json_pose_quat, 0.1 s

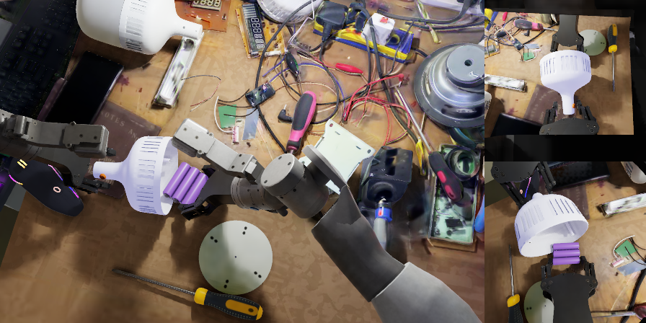R 388 132 22, 12 59 -80, 91 -39 -15, 72. L 399 281 61, 0 -58 -82, -100 1 0, 49. Camera 166 33 1009, 27 3 -96, 10 -99 0
{"right": {"position": [0.388, 0.132, 0.022], "rotation": [0.231, -0.804, -0.502, -0.219], "gripper": 0.072}, "left": {"position": [0.399, 0.281, 0.061], "rotation": [0.215, 0.671, -0.676, 0.215], "gripper": 0.049}}

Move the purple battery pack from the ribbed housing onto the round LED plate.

{"right": {"position": [0.388, 0.133, 0.022], "gripper": 0.068}, "left": {"position": [0.399, 0.282, 0.060], "rotation": [0.215, 0.672, -0.675, 0.214], "gripper": 0.046}}
